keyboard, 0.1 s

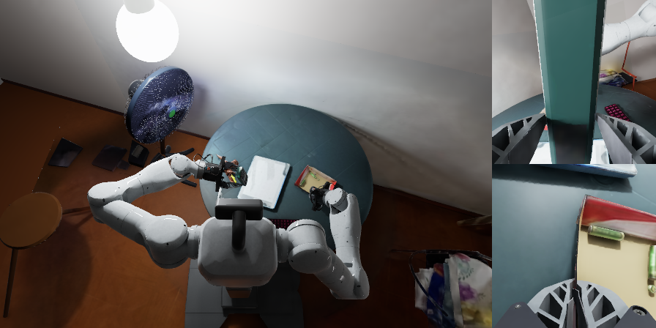R 348 1285 534, -29 83 48, 51 -29 81, 3. L 3 1072 518, 97 19 -12, -17 29 -94, 47. Camera 1305, 2 88 48, 100 -2 0

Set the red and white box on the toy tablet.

R> r3 x3 L> x44
